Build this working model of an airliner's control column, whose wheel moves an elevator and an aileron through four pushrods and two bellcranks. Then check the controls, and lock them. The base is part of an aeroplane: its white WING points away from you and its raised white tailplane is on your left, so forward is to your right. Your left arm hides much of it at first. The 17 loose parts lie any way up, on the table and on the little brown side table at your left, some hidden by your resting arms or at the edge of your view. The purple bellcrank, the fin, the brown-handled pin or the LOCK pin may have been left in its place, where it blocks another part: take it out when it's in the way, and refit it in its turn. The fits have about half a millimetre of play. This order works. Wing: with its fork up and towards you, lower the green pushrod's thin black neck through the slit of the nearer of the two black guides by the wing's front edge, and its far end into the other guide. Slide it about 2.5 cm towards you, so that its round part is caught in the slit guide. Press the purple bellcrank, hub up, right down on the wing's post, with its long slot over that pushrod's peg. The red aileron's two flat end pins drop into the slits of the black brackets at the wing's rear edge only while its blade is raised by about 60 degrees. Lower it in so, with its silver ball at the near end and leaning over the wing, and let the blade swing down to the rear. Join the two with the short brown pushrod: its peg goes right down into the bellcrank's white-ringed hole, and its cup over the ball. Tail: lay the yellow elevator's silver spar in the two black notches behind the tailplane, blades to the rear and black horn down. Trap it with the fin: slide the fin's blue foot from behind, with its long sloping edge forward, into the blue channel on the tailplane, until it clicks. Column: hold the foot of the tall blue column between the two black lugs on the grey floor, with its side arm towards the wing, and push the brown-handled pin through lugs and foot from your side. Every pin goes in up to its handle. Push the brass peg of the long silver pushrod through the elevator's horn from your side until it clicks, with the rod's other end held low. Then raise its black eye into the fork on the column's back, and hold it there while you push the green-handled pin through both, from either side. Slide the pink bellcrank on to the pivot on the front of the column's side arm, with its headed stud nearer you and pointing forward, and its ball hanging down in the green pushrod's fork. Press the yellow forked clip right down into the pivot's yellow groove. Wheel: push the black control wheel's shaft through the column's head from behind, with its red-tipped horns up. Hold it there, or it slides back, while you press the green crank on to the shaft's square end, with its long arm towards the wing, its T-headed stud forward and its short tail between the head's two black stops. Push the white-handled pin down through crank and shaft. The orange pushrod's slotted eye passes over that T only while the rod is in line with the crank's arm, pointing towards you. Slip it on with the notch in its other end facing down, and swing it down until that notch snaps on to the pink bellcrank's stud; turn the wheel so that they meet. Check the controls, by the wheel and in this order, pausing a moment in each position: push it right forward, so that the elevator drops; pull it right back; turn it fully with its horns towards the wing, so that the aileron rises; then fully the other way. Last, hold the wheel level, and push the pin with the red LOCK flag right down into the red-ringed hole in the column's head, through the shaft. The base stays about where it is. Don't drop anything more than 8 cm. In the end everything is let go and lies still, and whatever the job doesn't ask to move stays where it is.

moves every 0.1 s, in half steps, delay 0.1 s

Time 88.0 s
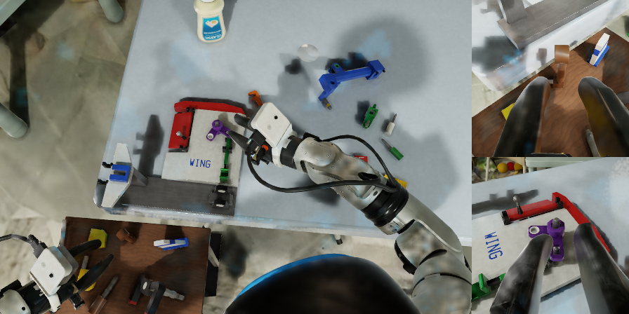C568 R499646321425538555557494582026e567628268 L449659272562548562572495431021e445620207

hold
L505496504498504499500e499498504
L521488513496514499500e493494515
L542474525493526502500e488488530
L563466527486538504500e482480540
L573460522480546510500e480472548
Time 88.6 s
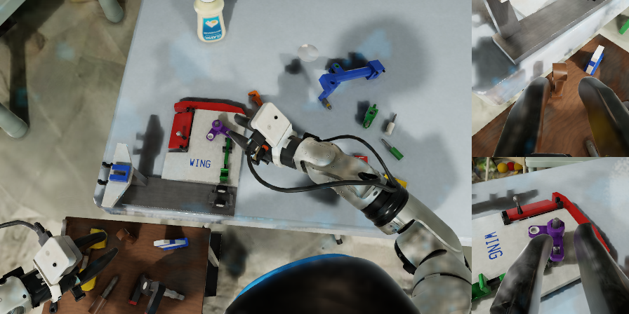C568 R499646321425538555557494582026e567628268 L453656275568550555565494424021e443619211

L575460510473550516500e480464552
L569462496467548523500e481458551
L558464484465542528500e485452545
L543468472466534533500e487450538
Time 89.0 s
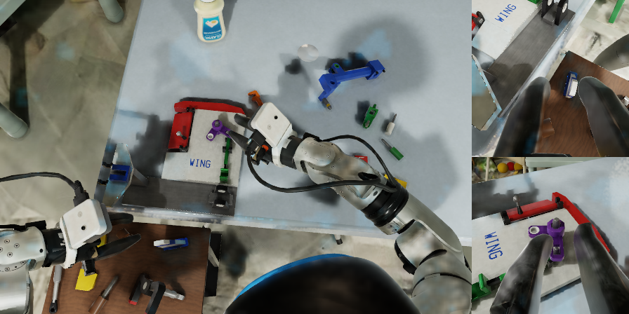C568 R499646321425538555557494582026e567628268 L465647277574563526541489410021e440612219

L530474466468526532500e490452528
L518480466473518529500e495458521
L510486472479510525500e497468516
L504492480486506516500e499480510
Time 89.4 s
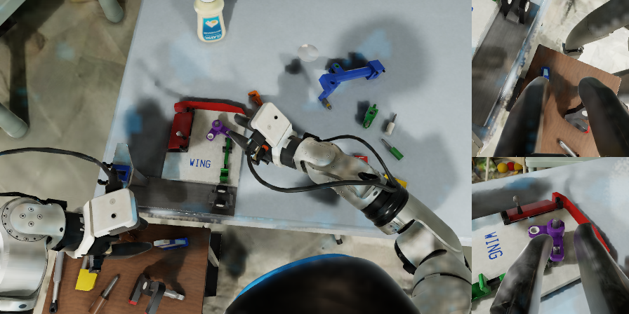C568 R499646321425538555557494582026e567628268 L470641271564577503529480406021e438604225

L501496492492502510500e500490506
hold
L496500505
L496498507
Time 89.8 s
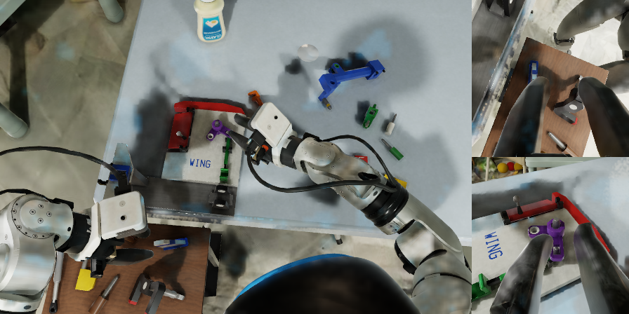C568 R499646321425538555557494582026e567628268 L470641268560580497528476407021e438601225

L497498508
L498498506
hold
L503498505e501500503
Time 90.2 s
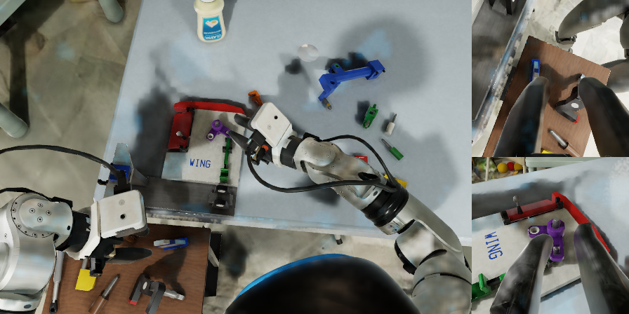C568 R499646321425538555557494582026e567628268 L470641269559581498529477407021e438601226

L508496509502504501500e502496511
L516492514501508503500e502492524
L523488520500510506500e507486536
L526486522496512511500e510478546
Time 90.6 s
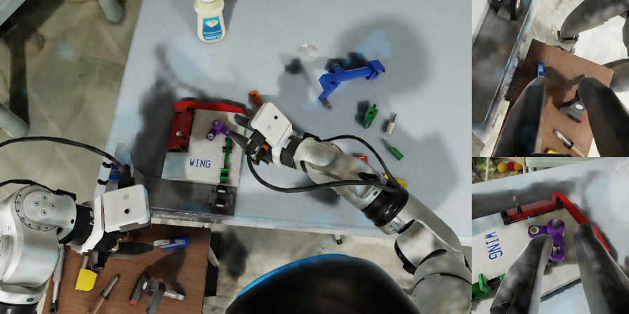C568 R499646321425538555557494582026e567628268 L471639272557582497526479406021e438600229

L525486521495512515500e513470549
L523486520494512519500e516464547
L518486517494510523500e519460544
L512486515494508523500e519458538
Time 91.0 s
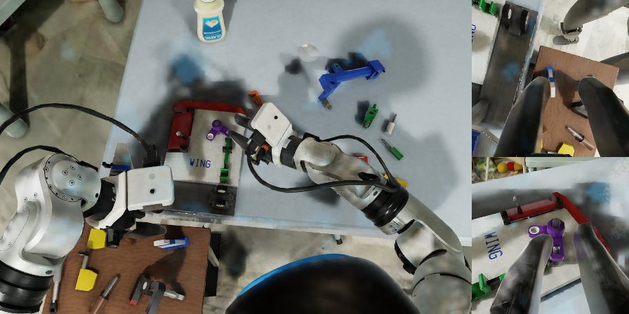C568 R499646321425538555557494582026e567628268 L476635277547588494519483403021e440594237

L505488510494504523500e518460529
L501490509496502520500e516466522
L501496504496500511500e511480512
Le504492506
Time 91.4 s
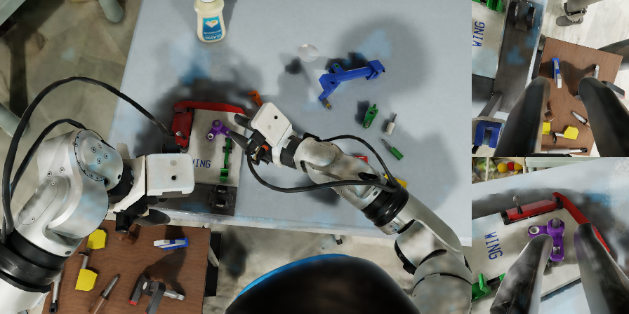C568 R499646321425538555557494582026e567628268 L476632279534593492518485403021e443587242

hold
hold
L504498501
L504496501
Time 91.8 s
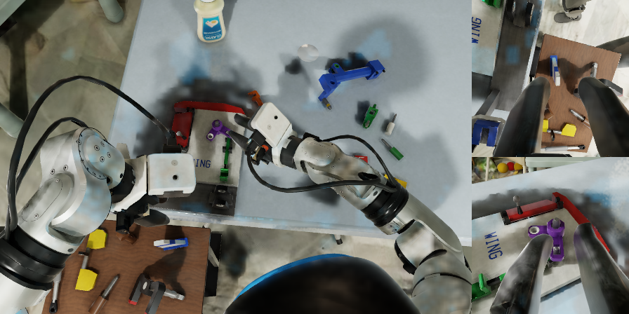C568 R499646321425538555557494582026e567628268 L476632279533594490519483403021e444586243

hold
hold
hold
L497508501501500504500e501502503
L487532502497500516500e505506510
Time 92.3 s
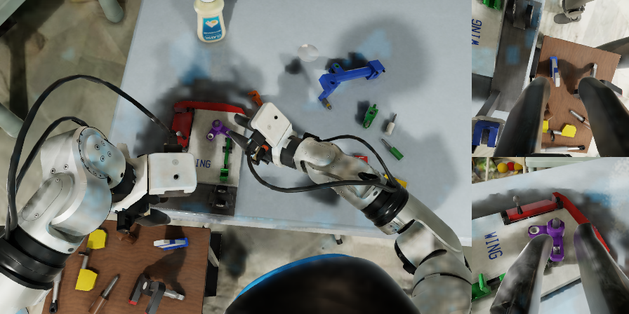C568 R499646321425538555557494582026e567628268 L476632279534594490519483403021e444587243

L472564501495500532500e509514518
L456590500494502549500e513522525
L444606496497506560500e516530529
L436608495500512568500e519534530
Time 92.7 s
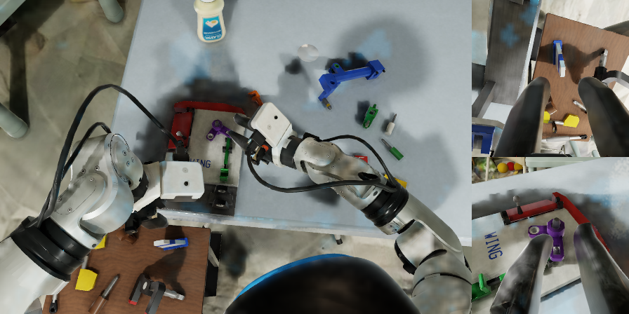C568 R499646321425538555557494582026e567628268 L471643279515598487521484404021e446589247

L434600497506520570500e522536529
L438584502512528565500e523536527
L449568506516532558500e520536522
L463552509516534547500e520532517
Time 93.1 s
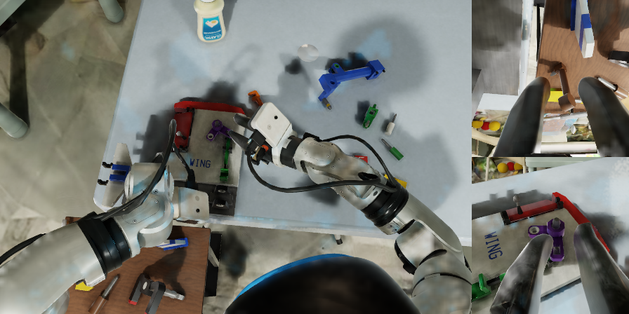C568 R499646321425538555557494582026e567628268 L461659279476597491512494401021e450595252

L476538509516532535500e515526511
L485522508511522523500e509516505
L491512501505512510500e504508501
L496506499501506504500
